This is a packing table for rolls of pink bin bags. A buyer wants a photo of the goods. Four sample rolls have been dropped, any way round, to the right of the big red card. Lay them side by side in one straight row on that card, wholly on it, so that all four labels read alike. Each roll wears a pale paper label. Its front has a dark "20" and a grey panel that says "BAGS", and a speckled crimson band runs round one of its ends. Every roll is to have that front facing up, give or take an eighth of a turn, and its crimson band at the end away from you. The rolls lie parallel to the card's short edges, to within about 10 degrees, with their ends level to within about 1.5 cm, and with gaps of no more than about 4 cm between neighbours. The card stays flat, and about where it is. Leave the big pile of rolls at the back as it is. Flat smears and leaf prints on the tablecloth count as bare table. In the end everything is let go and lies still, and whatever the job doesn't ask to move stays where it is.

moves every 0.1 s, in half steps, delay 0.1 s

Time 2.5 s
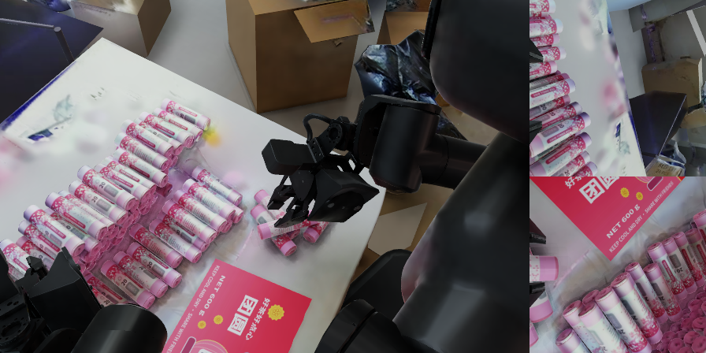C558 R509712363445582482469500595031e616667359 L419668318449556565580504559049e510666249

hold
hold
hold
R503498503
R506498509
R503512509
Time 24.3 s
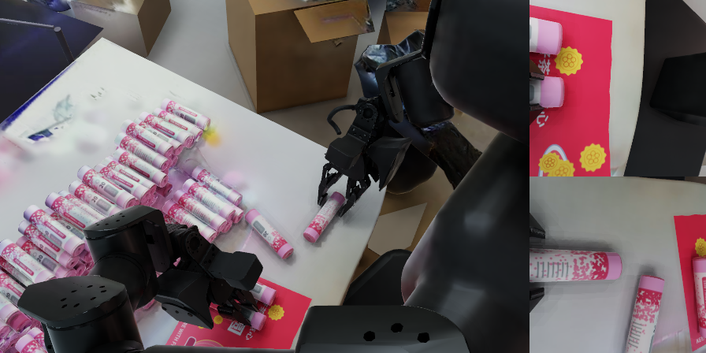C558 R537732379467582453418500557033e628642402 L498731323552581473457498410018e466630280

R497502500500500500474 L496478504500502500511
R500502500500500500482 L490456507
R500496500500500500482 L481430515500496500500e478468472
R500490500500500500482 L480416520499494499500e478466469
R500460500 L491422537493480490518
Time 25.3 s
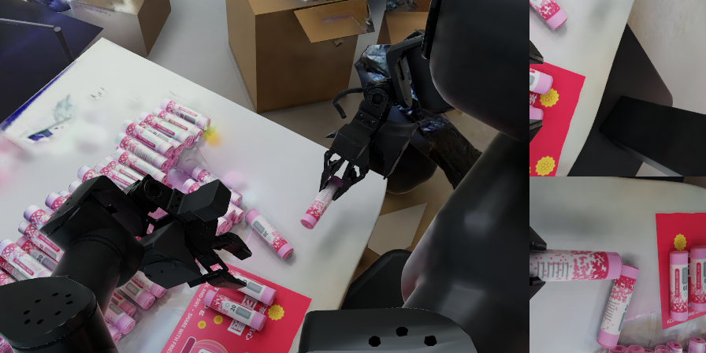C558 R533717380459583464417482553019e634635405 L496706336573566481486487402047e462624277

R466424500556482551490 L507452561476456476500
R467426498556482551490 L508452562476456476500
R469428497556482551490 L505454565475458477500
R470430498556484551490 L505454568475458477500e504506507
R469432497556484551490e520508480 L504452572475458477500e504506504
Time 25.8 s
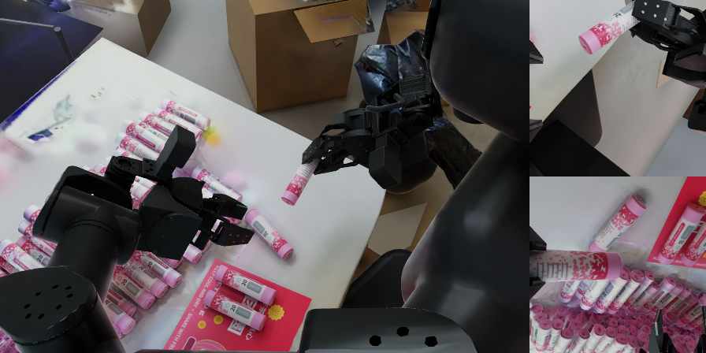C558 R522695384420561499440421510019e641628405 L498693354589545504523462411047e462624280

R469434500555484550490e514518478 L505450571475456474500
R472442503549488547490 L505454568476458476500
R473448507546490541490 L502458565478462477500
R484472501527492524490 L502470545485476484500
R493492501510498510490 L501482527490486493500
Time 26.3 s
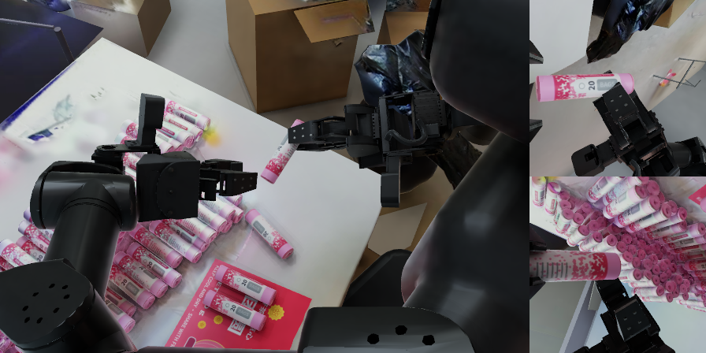C558 R515680384403525506475408469019e643631401 L499682370592529528540439432047e463624282

R497498503 L498492513496494499500
L500494506
L500496503
hold
hold
hold
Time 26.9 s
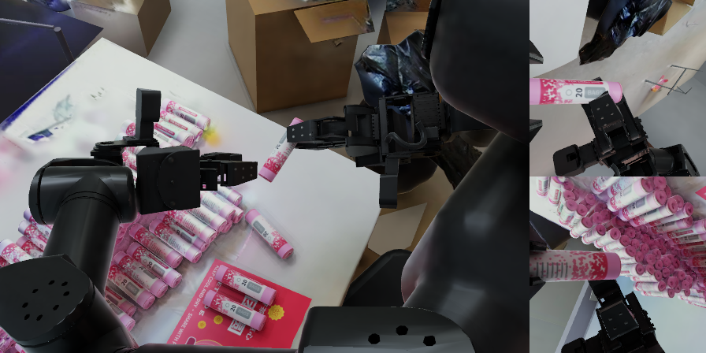C558 R514680384403523507476409467020e643632401 L498681371591529530541437434047e463624282

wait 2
L510502502
L518504504
L537508509
L549512513501502499500
L549512510
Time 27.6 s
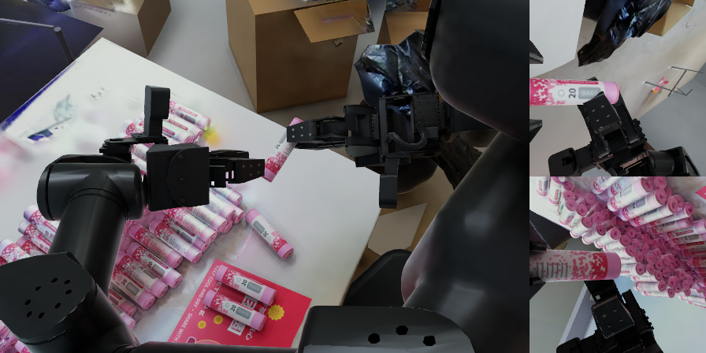C558 R514680384403523507476409467020e643632401 L504683374591529529542438434047e464625283

L538512507
L523508503
L514504503
L507502501500500500460
L504502499500500500460
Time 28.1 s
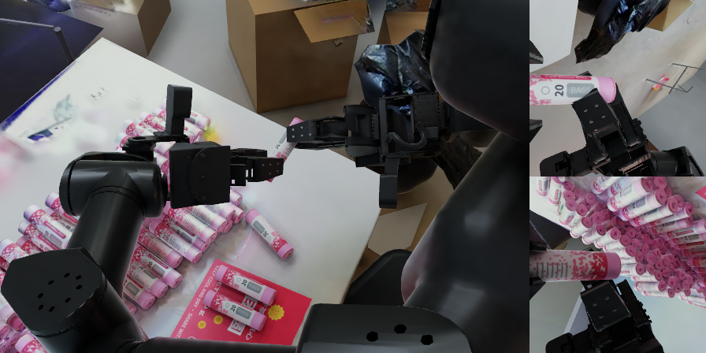C558 R514680384403523507476409467020e643632401 L509684375591529529541438433037e465626285

L501502499500500500464
R501500501 L503500497499500499482
R501500501500500500530 L503500497499500499483
R501500501500500500530 L503500497499500499483
R516496502501500499525
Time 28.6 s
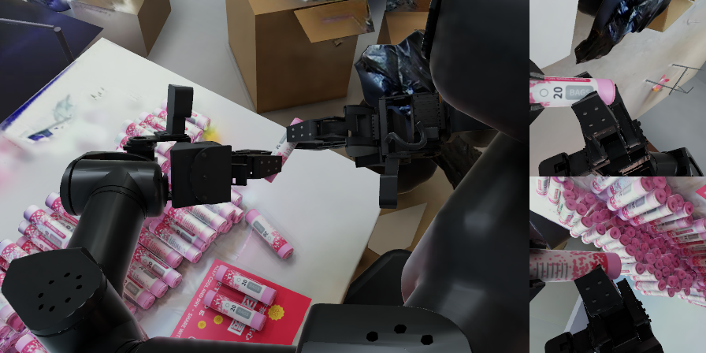C558 R514680384403523507476408468032e644632401 L510684375591529529541438433018e465626285

R530494499501500499508
R547490493 L494508491504504504490
R557490489500498497500 L490514482510508507490
R534510483500492483500 L474538447522526520490
R507528479502488470500 L458556418534542531490
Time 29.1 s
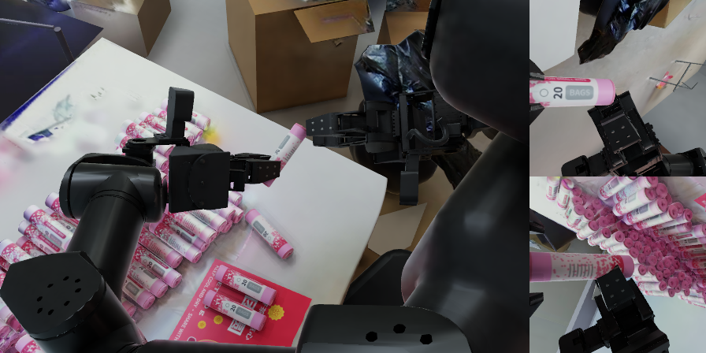C558 R523678384404526507473410466048e647625403 L508686372592532525539444427018e465627283

R479534481505486462491 L446568402536548534490
R466538483505486456491 L443570396538552536490e505524465
R458534483505484456493 L439568395535556536490e506526469
R455534485506484458500 L439562400534556531490
R453534487506484458500 L434558405532556533490
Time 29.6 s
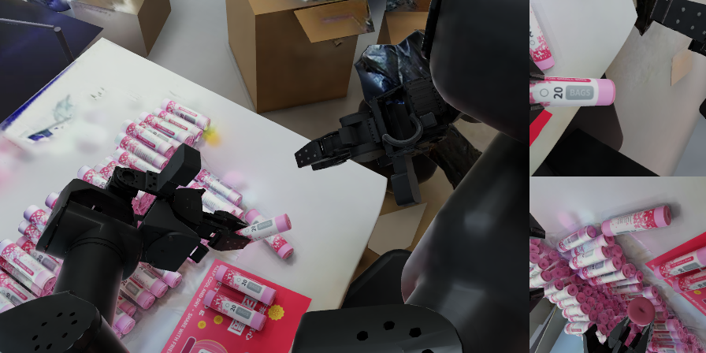C558 R519693378425566496441430458039e637630406 L493704344581558494503486401018e465630276

R453536484506484458500 L432560399528558534490
R453538484507484456500 L433552406524556530490
R455540483506484455500 L439544417520552526490
R455540483505484456500 L458528446513532519490
R455542483506484455500 L475514469507518510490
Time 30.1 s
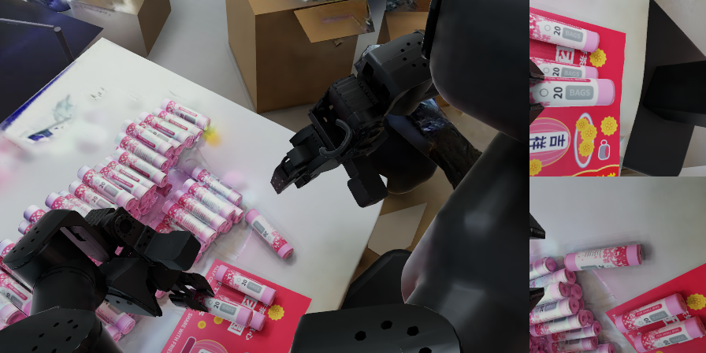C558 R512704374457590492425459448039e615642406 L479716323558578476461501408018e465631274

R456544484505484453500e362526476 L487504490504508504490
R456544481505482453500 L494500500
R462542484505486459500 L499498504
R466536486506488463500 L497498503
R480524494504492476500 L497498503
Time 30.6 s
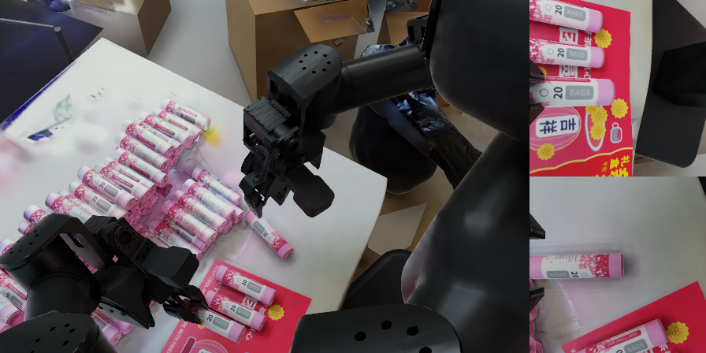C558 R504715369497600492423493437039e584647400 L477717320554580475456501410018e464631273

R486510497503496489500 L497498503
R496504501
hold
hold
hold
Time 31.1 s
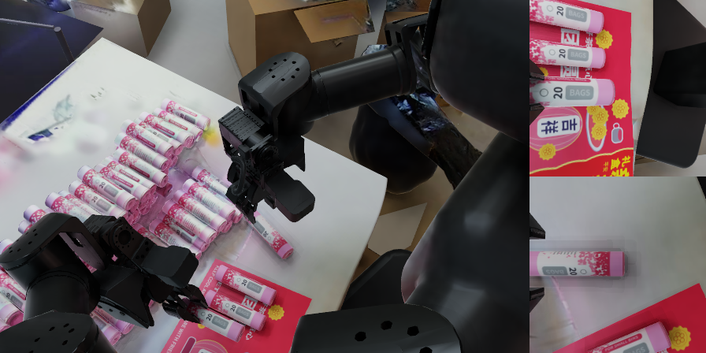C558 R501717369506600494424500435039e575646396 L477717320554580475456501410018e465631274

R500512500 L503510500
R501522501 L507520499
R503546500 L517542494
R504566499 L523560492
R509568497 L523560489
R507558499 L517550489
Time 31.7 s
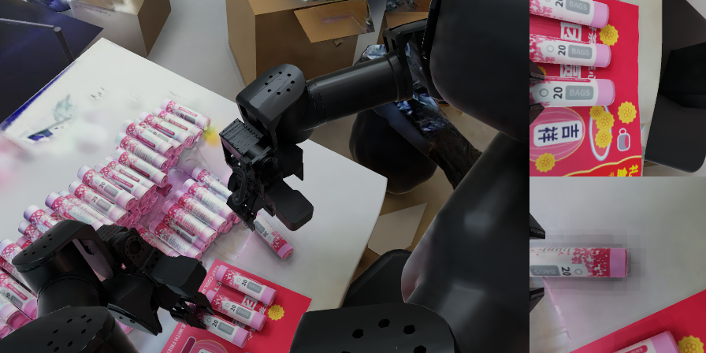C558 R501727369505600494424500435039e573647394 L480725319554581475456502410018e467634277

R503538497 L510532493
R503522497 L507520496
R503510497497500500461 L504508499499502499514
R503504497497500500461 L504504499499502499513
R503502500500500500474 L500488500500500500511
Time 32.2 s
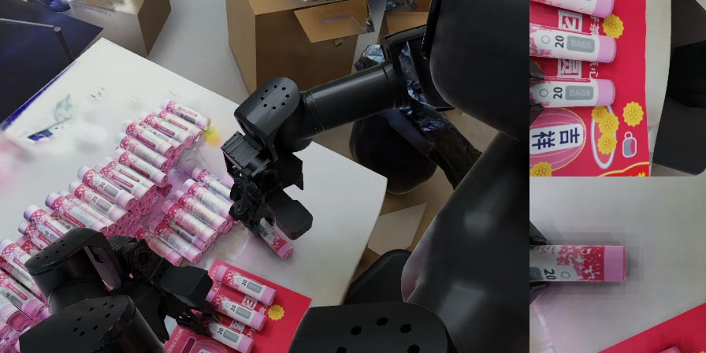C558 R502733368505600493424500434019e572648392 L481731319554580475456501410026e470637279

R501502501500500500482 L496472501
R503500500500500500482 L487442510
R503498500500500500482 L484422515500500497500
R503474500e504488518 L501432533497490494518
R500450500e508484526 L519452548492480491518
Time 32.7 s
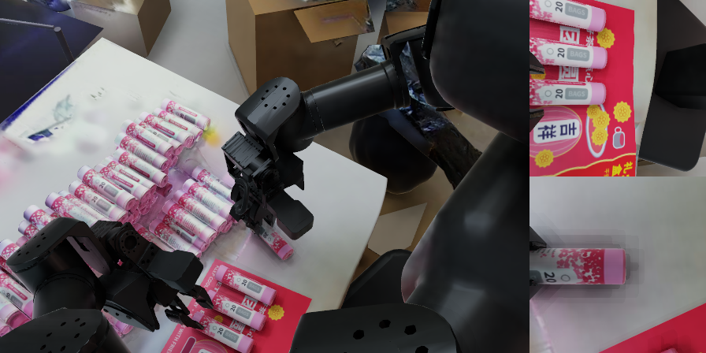C558 R502732368506600493424500435019e574647393 L478718322556579476460501408034e466633275

R497436508501504504490 L539466563489472489513e504504504
R500434511503512509490 L545472574487466487500e507508507
R511448523504532518490 L553472580489462486500
R521464530505548528490 L550474577490462487500
R534472534505556531490 L546474575492460489500
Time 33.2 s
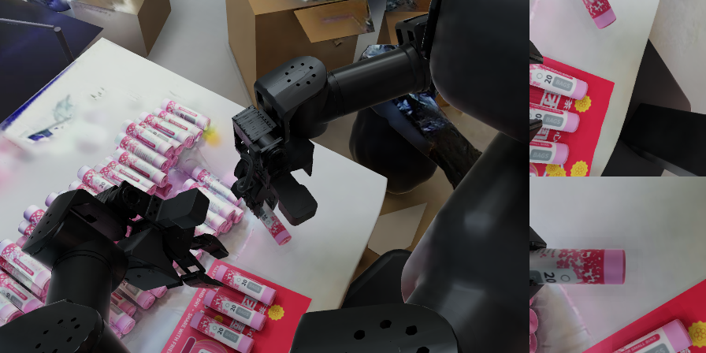C558 R503719373496600497415495448019e583647399 L487711339569571487487494401047e465632276

R535470530504558533490 L542472574490458490500
R535470533505558534490 L540472572492458491500
R536472534505558534490 L536472571493458493500
R538474533504558533490 L535472570494456494500e502508487
R536474531505560531490e574530447 L533472568496454496500e503510486
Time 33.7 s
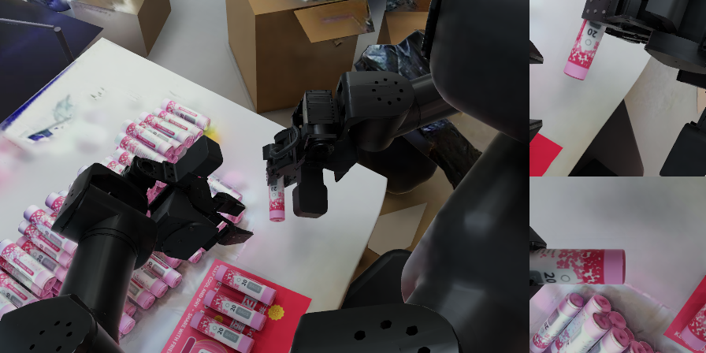C558 R510711384468594514405468496019e609652397 L497704358574566511527486405047e465631275

R536474531505560531490e561532437 L536472568496454496500
R537476529503558534490 L535474564496454496500
R532480527503552528490 L531474560497456497500
R529482524503548525490 L529478555496458499500
R514488511501530516490 L521482538497472500500
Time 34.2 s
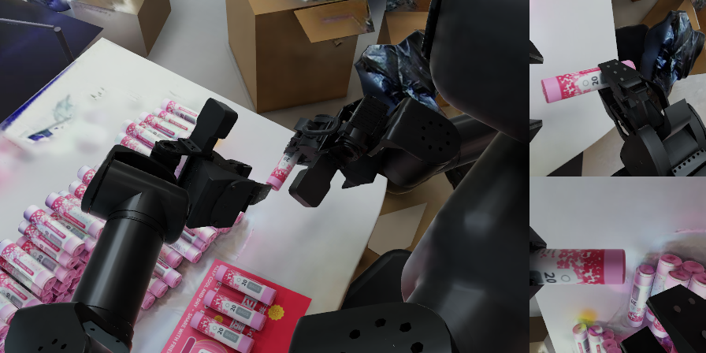C558 R517704394456581539427442537019e621658385 L502699375564566539565482426047e465632273

R507498501499512507490 L520488520499486499500e510516502
L508498506499494499500e509514497
L508500503
L506500500
L506502500
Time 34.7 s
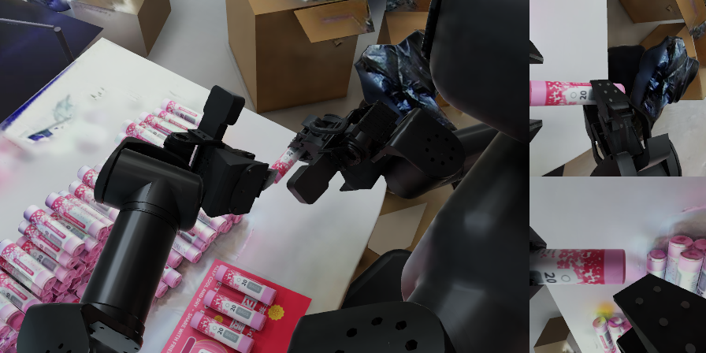C558 R519703395456578543434439544019e622660380 L504696379559567545572482433047e467634274

L504502499
L504502499
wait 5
L507506504
L513510507503500500500
L522522514
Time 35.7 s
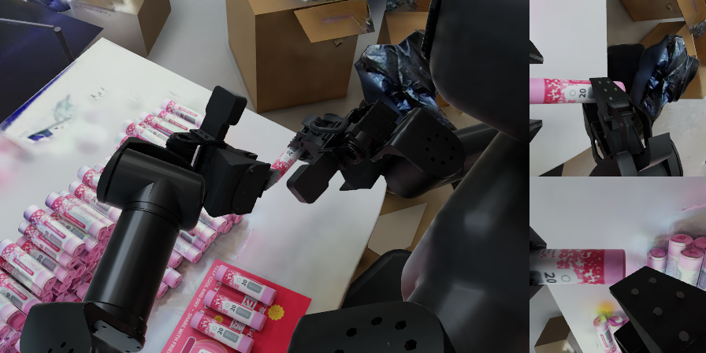C558 R519703395456578544435438544019e622660380 L506697380560566545572481433047e467635275

L528534517
L530534519
L522528514
L511518509
L506510503
